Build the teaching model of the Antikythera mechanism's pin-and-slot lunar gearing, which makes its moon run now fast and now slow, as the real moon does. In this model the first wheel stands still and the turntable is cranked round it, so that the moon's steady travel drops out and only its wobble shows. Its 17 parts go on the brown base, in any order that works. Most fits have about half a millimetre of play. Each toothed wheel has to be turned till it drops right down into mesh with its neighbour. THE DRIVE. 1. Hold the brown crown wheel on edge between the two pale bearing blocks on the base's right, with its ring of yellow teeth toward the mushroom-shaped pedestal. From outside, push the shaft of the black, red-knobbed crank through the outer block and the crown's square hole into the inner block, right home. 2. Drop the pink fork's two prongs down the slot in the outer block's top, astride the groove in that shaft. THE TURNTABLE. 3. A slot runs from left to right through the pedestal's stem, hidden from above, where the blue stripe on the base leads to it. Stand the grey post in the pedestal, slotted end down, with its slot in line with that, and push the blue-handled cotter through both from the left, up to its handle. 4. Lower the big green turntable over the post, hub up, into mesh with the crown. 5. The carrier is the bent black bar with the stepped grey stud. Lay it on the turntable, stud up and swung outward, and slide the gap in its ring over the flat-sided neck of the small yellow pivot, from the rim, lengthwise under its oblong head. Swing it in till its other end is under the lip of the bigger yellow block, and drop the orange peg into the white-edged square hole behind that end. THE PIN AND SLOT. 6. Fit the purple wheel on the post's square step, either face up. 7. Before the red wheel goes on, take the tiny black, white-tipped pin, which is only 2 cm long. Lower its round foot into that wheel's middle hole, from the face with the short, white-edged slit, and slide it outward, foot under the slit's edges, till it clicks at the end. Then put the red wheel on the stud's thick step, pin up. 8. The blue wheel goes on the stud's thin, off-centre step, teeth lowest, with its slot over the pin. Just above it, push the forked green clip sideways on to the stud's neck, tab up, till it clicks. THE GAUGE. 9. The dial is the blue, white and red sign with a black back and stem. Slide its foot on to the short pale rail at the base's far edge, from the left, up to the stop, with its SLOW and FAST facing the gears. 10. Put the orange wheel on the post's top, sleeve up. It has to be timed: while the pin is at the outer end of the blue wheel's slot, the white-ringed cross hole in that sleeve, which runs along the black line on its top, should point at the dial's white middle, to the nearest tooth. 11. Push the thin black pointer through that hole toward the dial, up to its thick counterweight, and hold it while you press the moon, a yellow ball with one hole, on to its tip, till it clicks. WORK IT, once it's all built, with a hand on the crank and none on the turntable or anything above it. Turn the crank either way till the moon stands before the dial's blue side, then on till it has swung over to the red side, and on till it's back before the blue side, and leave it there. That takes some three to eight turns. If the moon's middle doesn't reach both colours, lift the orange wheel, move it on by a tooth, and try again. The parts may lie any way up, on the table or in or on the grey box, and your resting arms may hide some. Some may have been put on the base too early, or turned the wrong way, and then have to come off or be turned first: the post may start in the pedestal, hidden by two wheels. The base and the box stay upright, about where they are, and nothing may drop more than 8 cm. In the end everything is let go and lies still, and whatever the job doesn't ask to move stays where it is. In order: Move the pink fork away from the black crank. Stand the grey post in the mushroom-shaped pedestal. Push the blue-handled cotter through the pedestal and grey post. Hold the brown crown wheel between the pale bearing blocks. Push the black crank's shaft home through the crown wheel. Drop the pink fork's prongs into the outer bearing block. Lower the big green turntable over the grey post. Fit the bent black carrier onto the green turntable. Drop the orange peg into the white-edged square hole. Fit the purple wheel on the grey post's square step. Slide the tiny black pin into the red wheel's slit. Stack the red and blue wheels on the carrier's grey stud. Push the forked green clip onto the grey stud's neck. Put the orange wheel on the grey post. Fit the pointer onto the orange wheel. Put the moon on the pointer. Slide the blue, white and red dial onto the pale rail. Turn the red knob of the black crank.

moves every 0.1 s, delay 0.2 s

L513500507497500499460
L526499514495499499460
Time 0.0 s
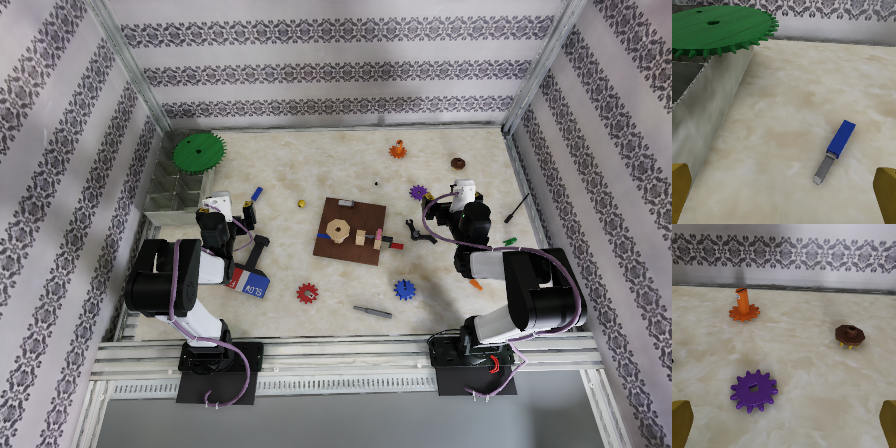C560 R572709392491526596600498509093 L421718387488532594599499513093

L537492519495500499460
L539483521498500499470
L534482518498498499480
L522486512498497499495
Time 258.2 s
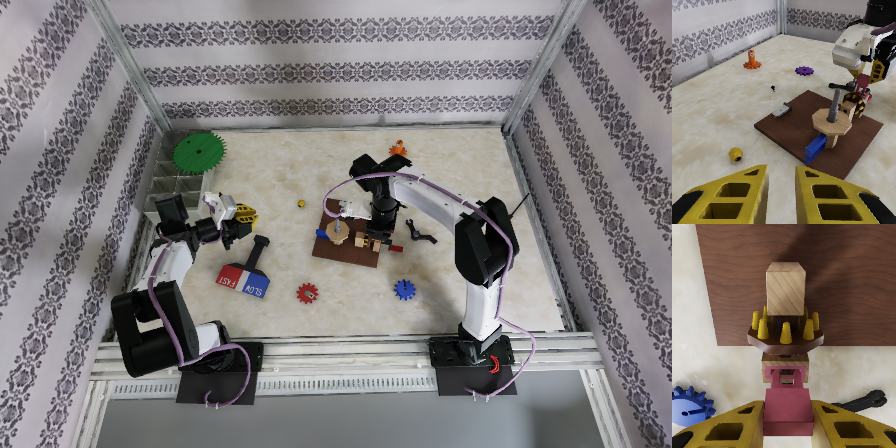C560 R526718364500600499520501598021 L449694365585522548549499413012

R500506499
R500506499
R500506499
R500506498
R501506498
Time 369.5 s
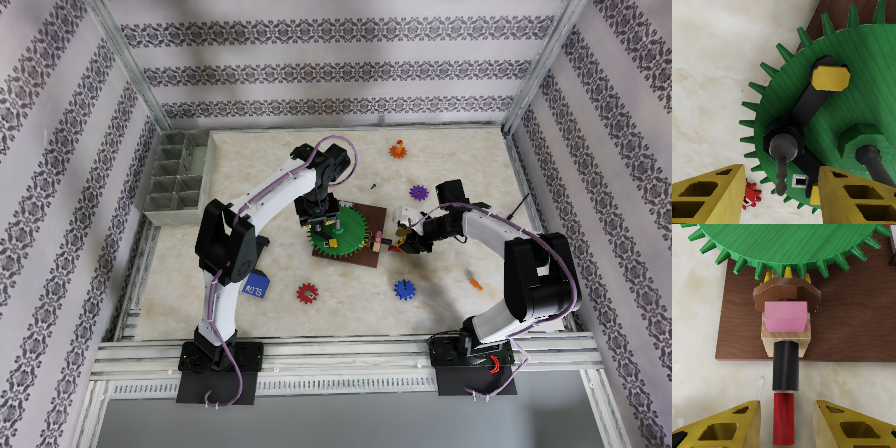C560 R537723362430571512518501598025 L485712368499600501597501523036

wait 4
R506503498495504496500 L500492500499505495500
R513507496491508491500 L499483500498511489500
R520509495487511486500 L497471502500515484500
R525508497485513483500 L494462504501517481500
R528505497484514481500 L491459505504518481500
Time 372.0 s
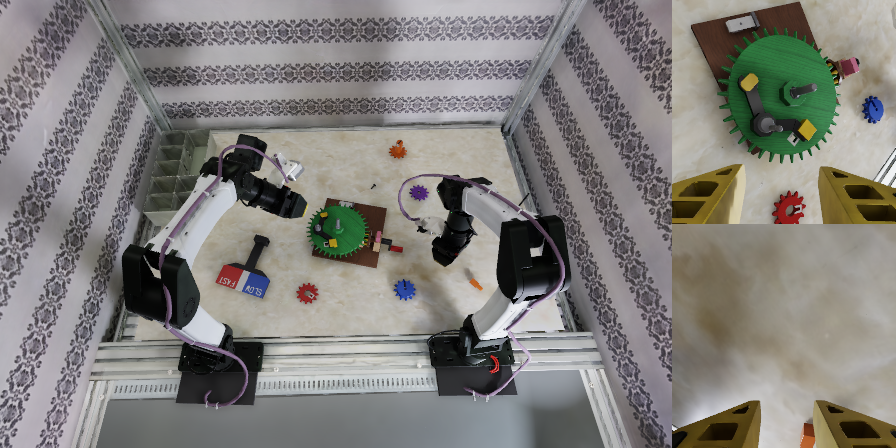C560 R573730349505597477568513572025 L475696367564575516567456439036

R537495482488503474500 L496526502533516486500
R529494486490502480500 L499514505528513488500
R524493488492501483500 L499511501528512489500
R521493489492501486500 L497512496529512490500
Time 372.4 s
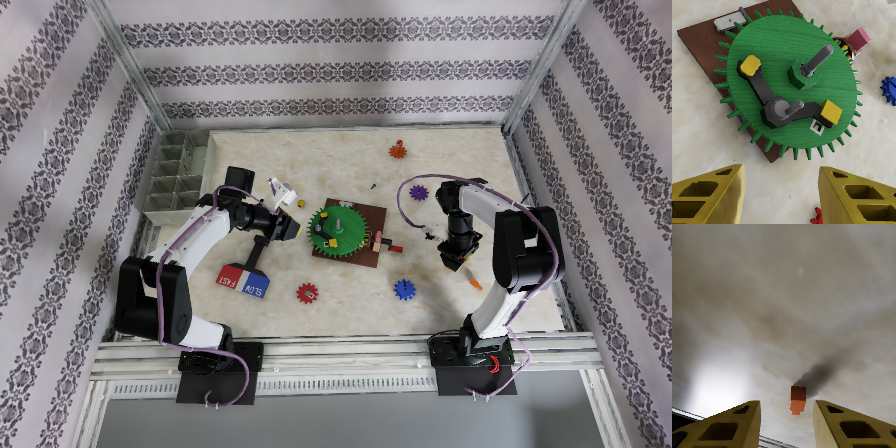C560 R581731345522593469572506569025 L472708363572566521555465424036

R518493490493500487500 L495513492525510491500
R515494491493500489500 L496512492522509492500
R513494492494500491500 L497508494520507492500
R511494493495500492500 L497507492518506493500
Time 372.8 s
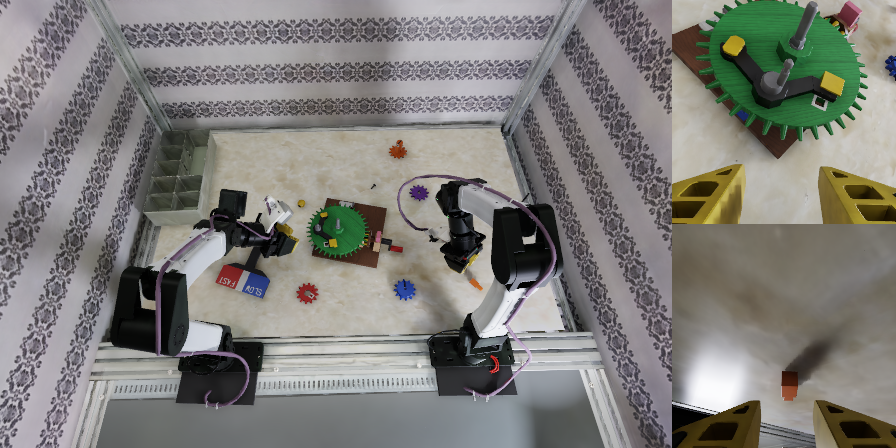C560 R584731344527590467573503568025 L471714358577558526546476415036

R511493493495500492500 L497506493516505494500
R511493493495500492500 L498502497514505495500
R509494494496499494500 L498502498511504495500
R506496495497499496500 L498502497509503495500
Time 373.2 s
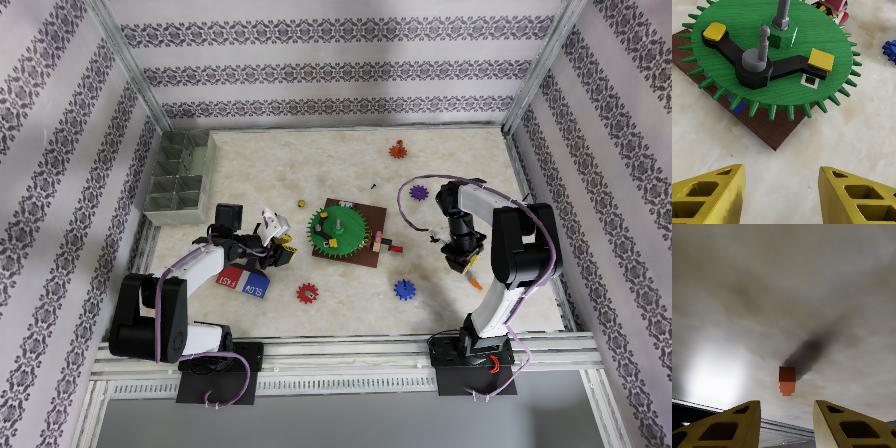C560 R585731344530589465574502567025 L470718355580553528542484411036

R504498497498499497500 L498504495508502495500
R502499499 L498504494507502496500
L498503495507502496500
L498503496507502496500
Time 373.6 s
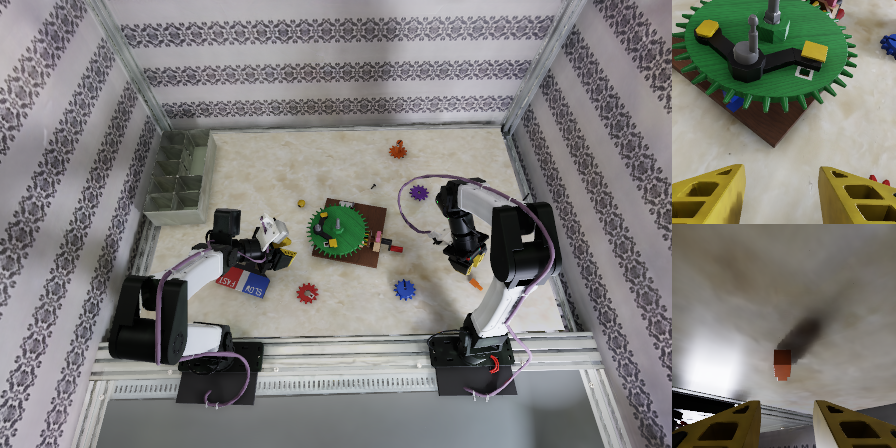C560 R587730343534586463573501568025 L469720353581552529541487410036

L498503497506502496500
L498501498505501496500
L499500500505501496500
L499500500504501496500
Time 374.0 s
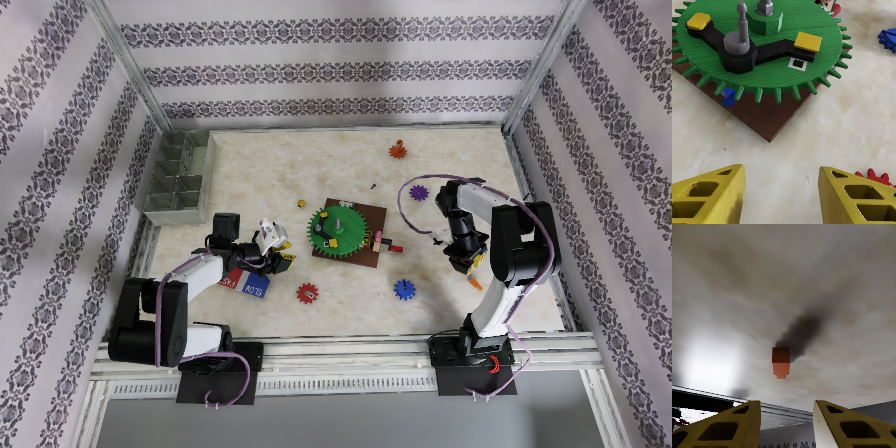C560 R587730343534586463573500568025 L469720352581551529540488409036

L499500499504501496500
L499500499504501496500
L500500500504501497500
L501498502504501498500
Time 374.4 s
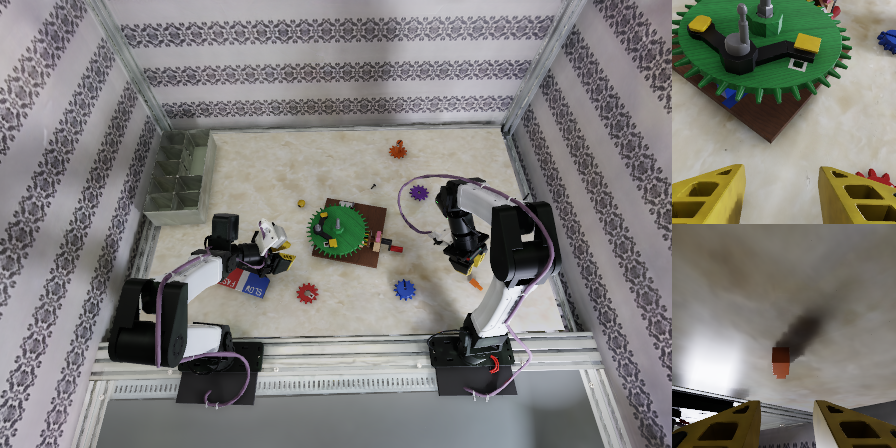C560 R587730343534586463573500568025 L469721351582550530540488409036

L501498503503501499500
hold
hold
L499503500
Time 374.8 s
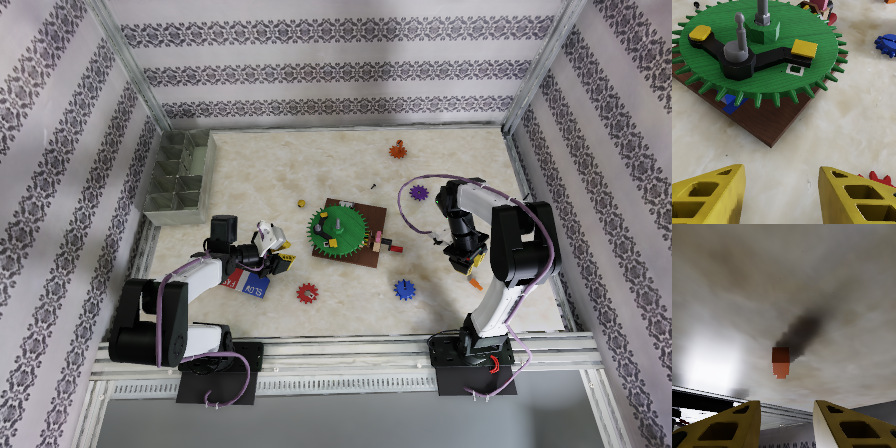C560 R587730343534586463573500568025 L469719352583546531539492408036

L499503499
L499503499
L500502499
L500502499
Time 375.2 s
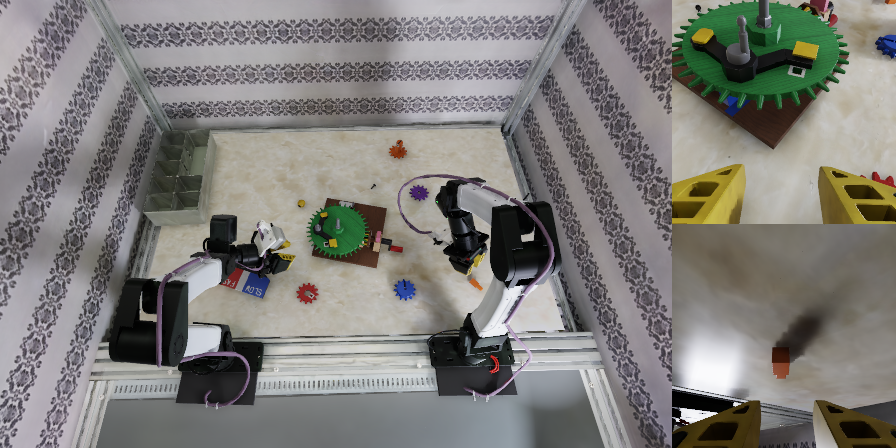C560 R587730343534586463573500568025 L469720352583547531539492408036

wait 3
R502509498501500501500
R504516495502500501500
R505521493
R505518492502500500500
R505515494
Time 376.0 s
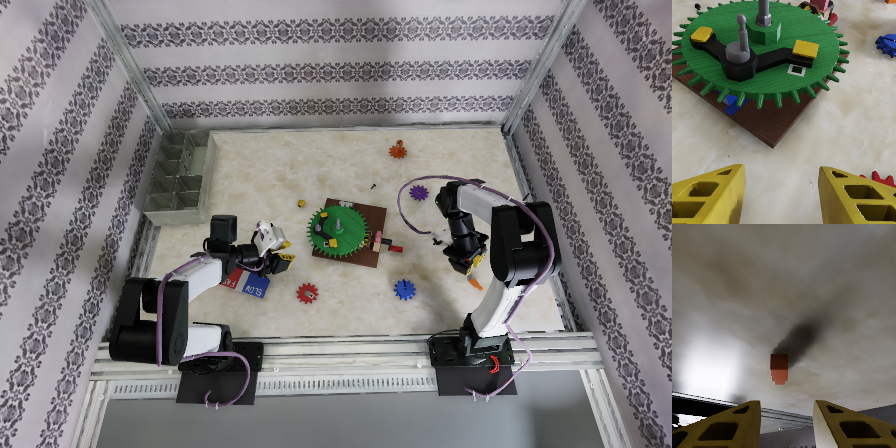C560 R588732342534587463573500568025 L469720352583547531539492408036

R505513495501500500500
R506512493
R507511493
R506511491
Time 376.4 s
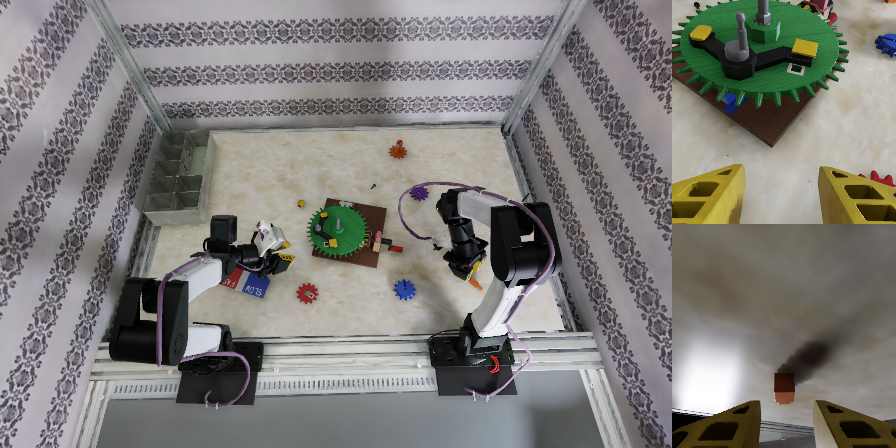C560 R588735341533587464574499567025 L469720352583547530539491408036

R506511491
R506511492499500499500
R506510492
R506508493
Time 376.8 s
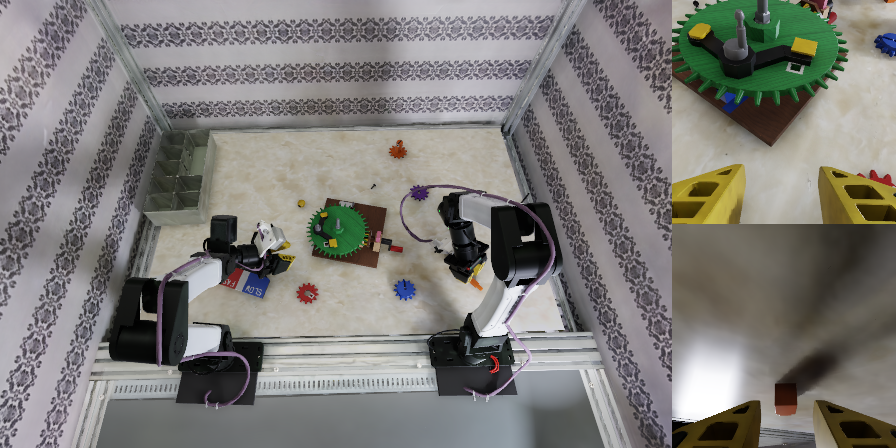C560 R589737340533587464574500567025 L469720352583547530539491408036

R505506493
R505505494
R504505494
R505505494
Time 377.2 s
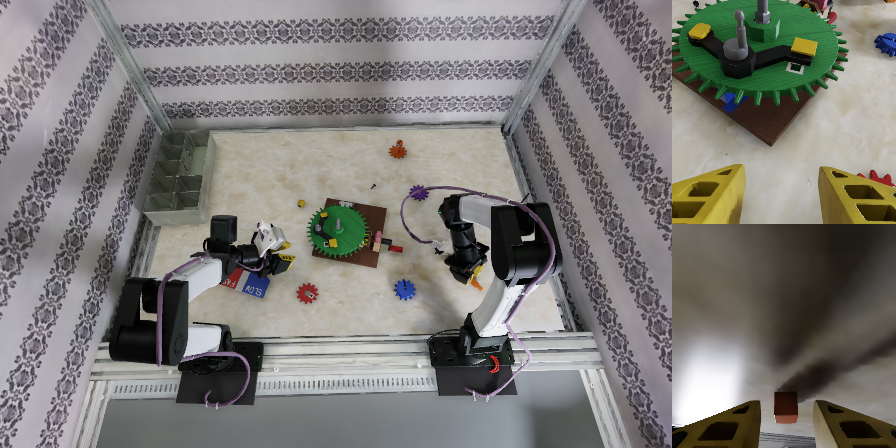C560 R589738340533588464574499567025 L469720352583547530539491408036

R505504493
R504503495
R503501498
R502501500
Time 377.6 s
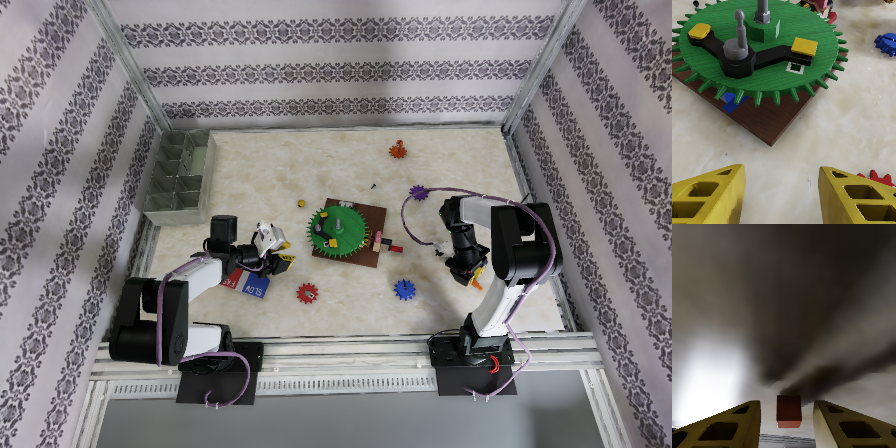C560 R590739338533587463575500567025 L469720352583547530539491408036

hold
hold
hold
hold
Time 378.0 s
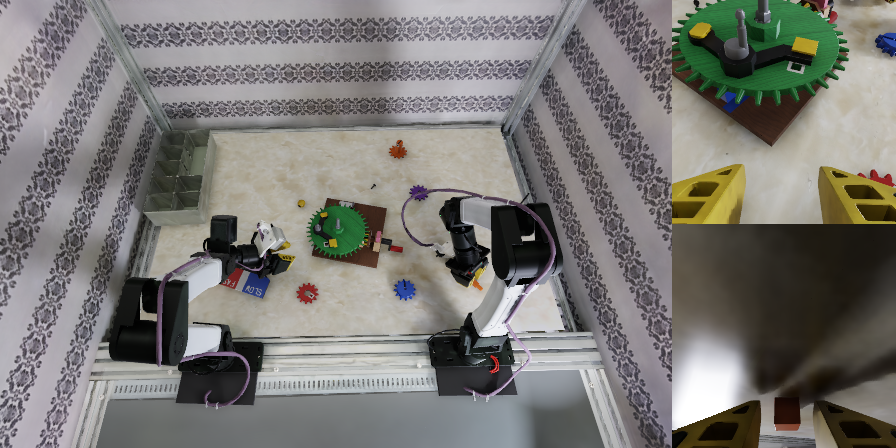C560 R590740338534587464574499567025 L469720352583547530539491408036

R500499499499500500489
R500499500499500500489
R500499500499500500492
hold
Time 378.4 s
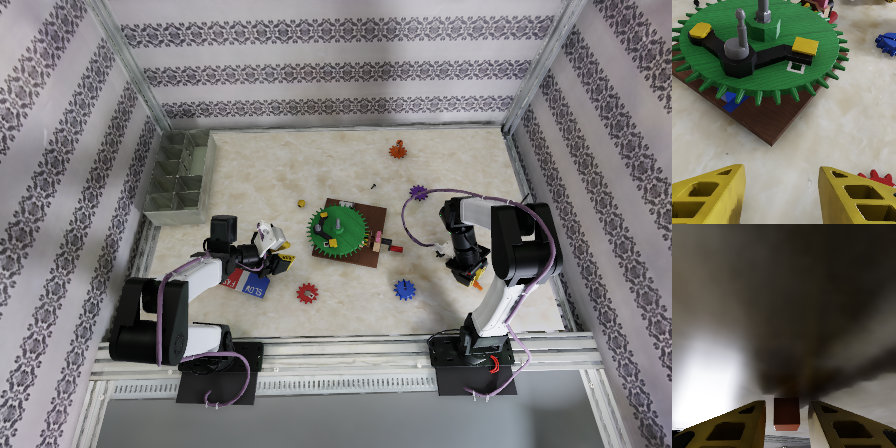C560 R590740338534587463574500567015 L469720352583547530539491408036

hold
hold
hold
hold
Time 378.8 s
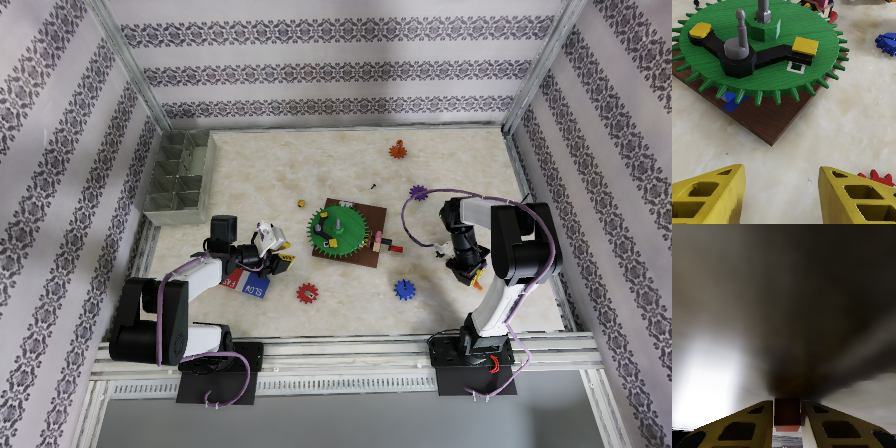C560 R591740338534586463574500567013 L469720352583547530539491408036

hold
hold
hold
hold
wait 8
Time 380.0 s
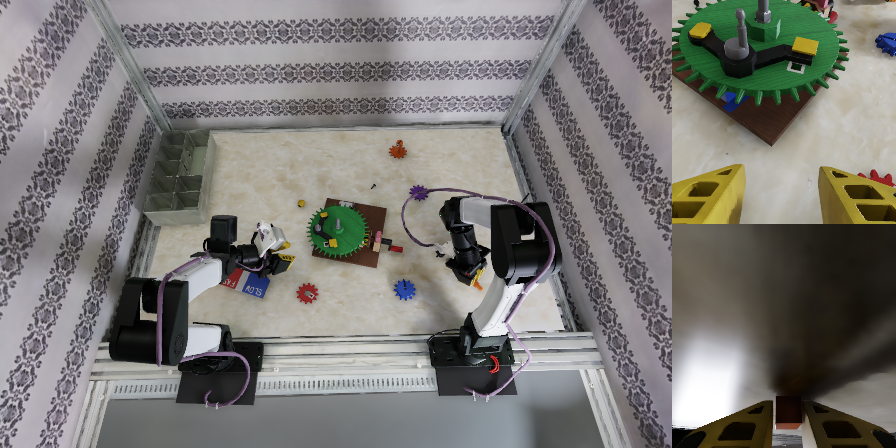C560 R591739338534586463574500567013 L469720352583547530539491408036

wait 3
R499500500500500501488
R499500500500500501488
R499500500500500500490
R499500500500500500490
R499500500501500500490
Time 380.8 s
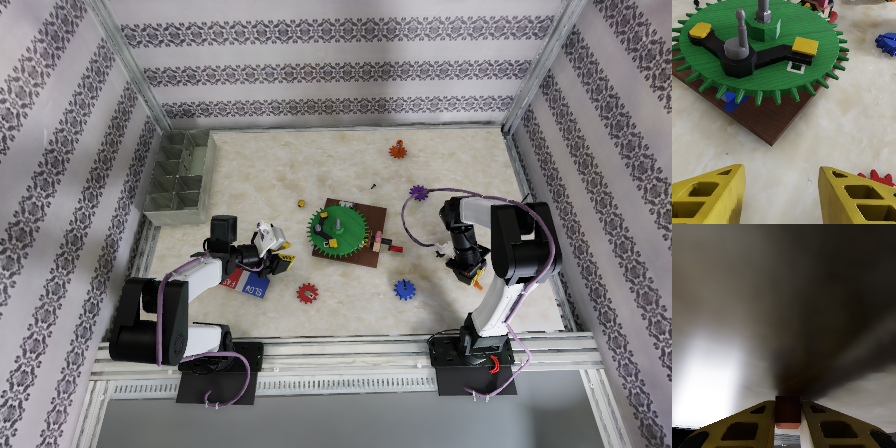C560 R591739338534586462574500568011 L469720352583547530539491408036

R499495499500500500490
R499489497
R499481497
R499473497500500500490
R499471500502500501490
R499474502
R499483499
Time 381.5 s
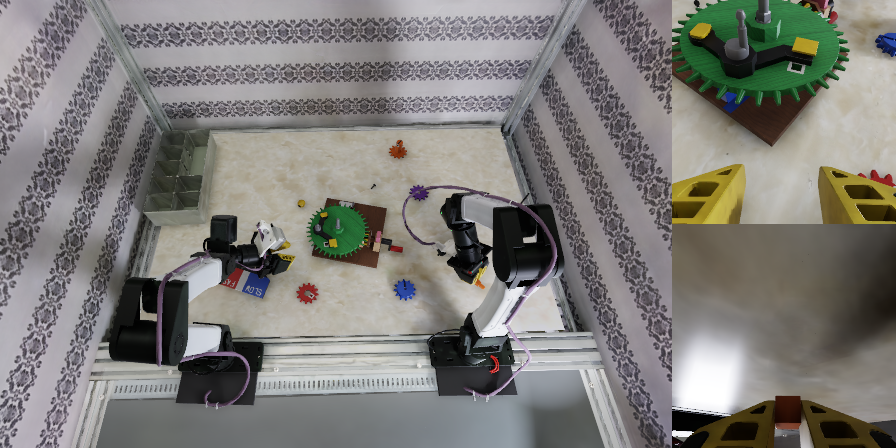C560 R591733338534586463574500568011 L469720352583547530539491408036

R499490498
R499494497
R499495498
R499496500
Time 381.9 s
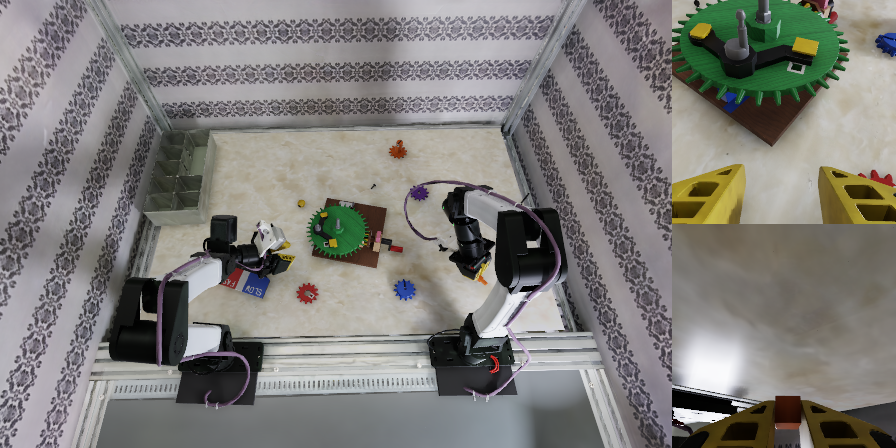C560 R591731338534586462574501568011 L469720352583547530539491408036

R499496500
R499497500
R499498500
hold
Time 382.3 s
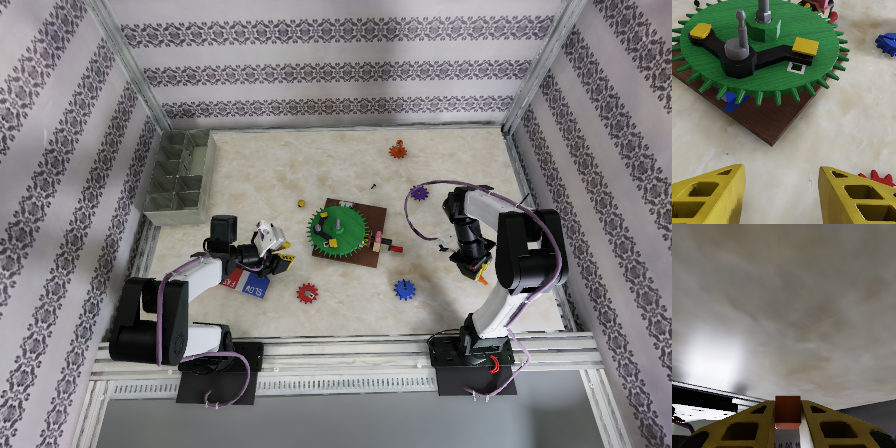C560 R591730338534586463574500568011 L469720352583547530539491408036

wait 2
R496493507506501496490
R493486514511501491490
R487476522518501489490
R483470528523499487490
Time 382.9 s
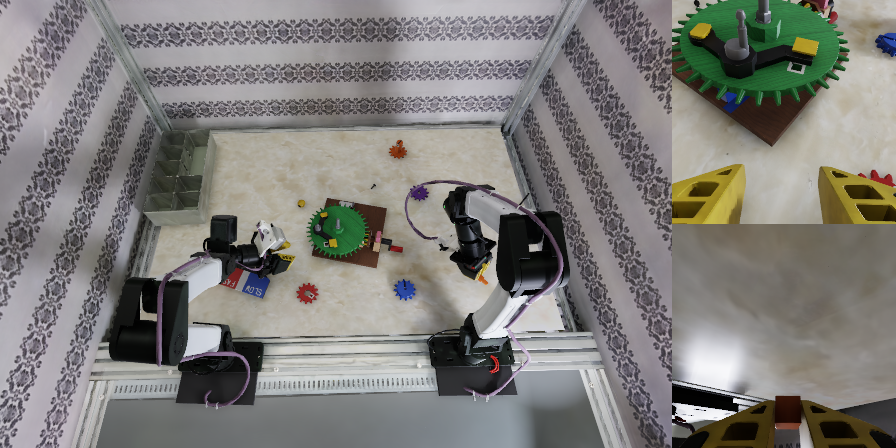C560 R589728339534587465574498567011 L469720352583547530539491408036

R482466527525500487490
R483464525526501487490
R481463523527502489490
R480462523528503491490
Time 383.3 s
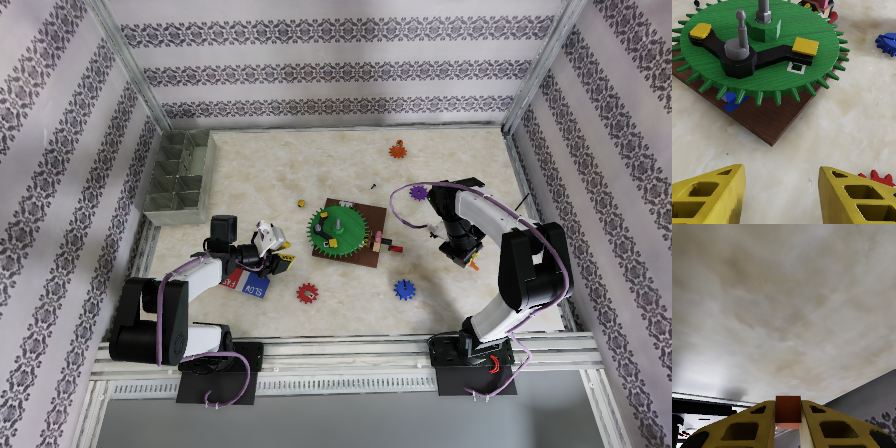C560 R580717347542590490570475566011 L469720352583547530539491408036

R478461522529503494490
R477461522530504496490
R475463521531504498490
R472465522532504501490
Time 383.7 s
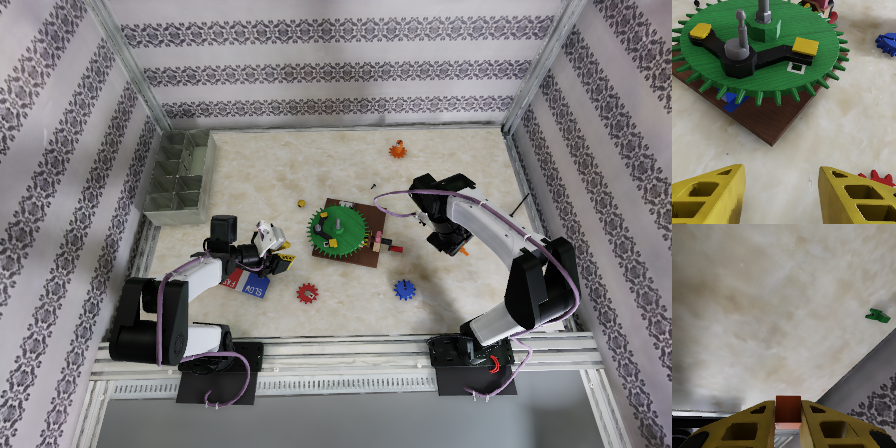C560 R571706351543590512569459559011 L469720352583547530539491408036

R468469523532505504490
R465470525533505506490
R461474528533505509490
R457476531533505512490
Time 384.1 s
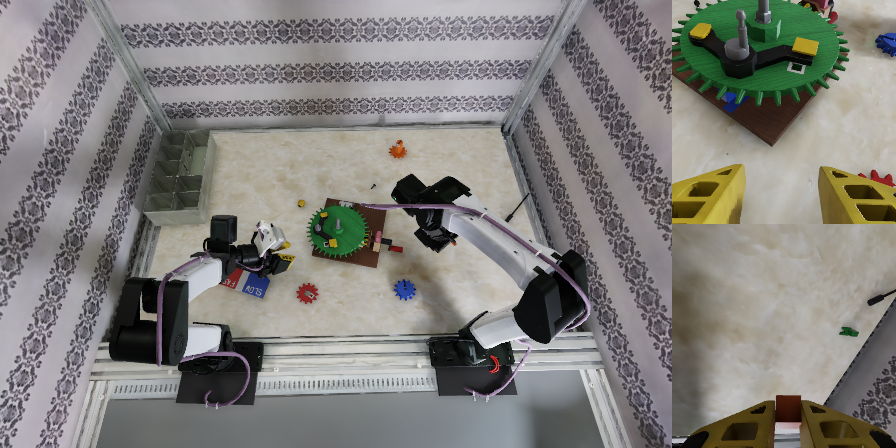C560 R563699353540587530571450550011 L469720352583547530539491408036

R466480529528505511490
R462482529528505513490
R457484529528505515490
R458485527526504514490
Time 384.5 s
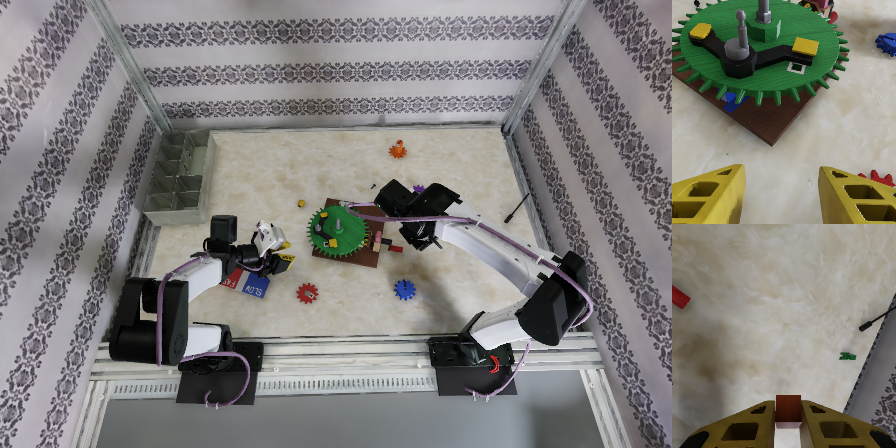C560 R553695356534583544575448541011 L469720352583547530539491408036

R454488528526505516490
R451490529525505517490
R451493528524504516490
R448497527523504517490
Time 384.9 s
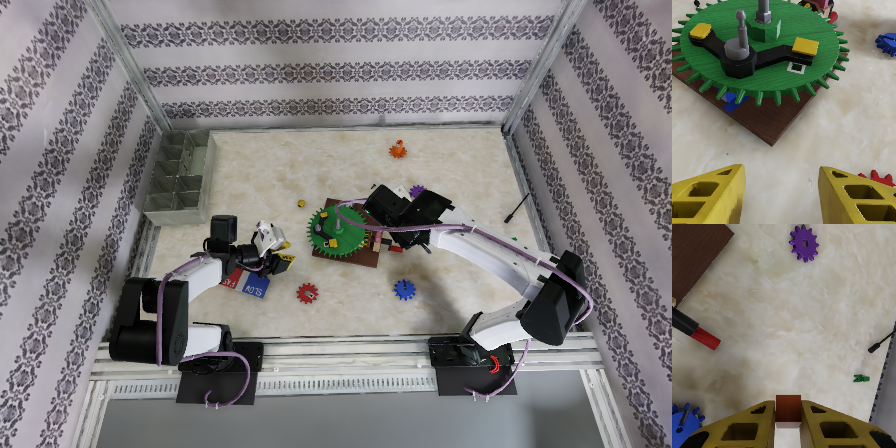C560 R543693358524579556581452533011 L469720352583547530539491408036

R446500525523505518490
R446503523522505518490
R445507521521505519490
R446510518520505519490
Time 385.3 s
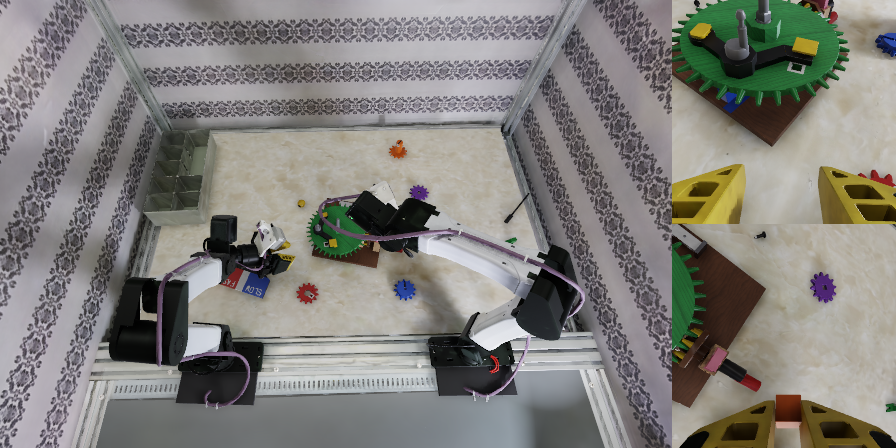C560 R529694361514574566587459528011 L469720352583547530539491408036

R446511517519505520490
R445512513519505521490
R444511511519505523490
R448510508518505523490
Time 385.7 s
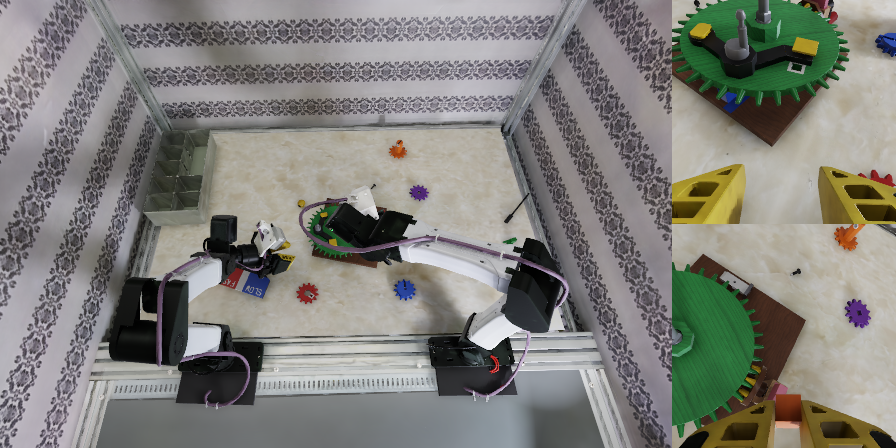C560 R514699362503567574592470524011 L469720352583547530539491408036

R448510505517505524490
R451510503516505523490
R455509502515504522490
R462509500513504520490
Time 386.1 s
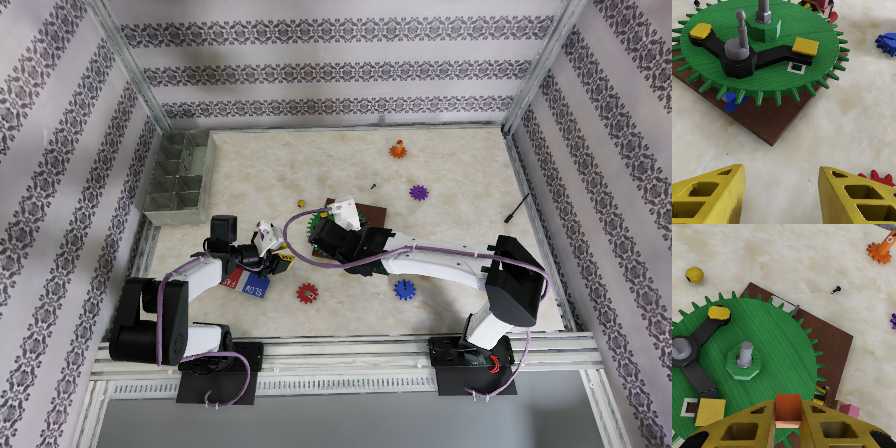C560 R501704361492561579596483523011 L469720352583547530539491408036

R468507501512504518490
R472506501511504516490
R477505501510504514490
R484507502508504511490
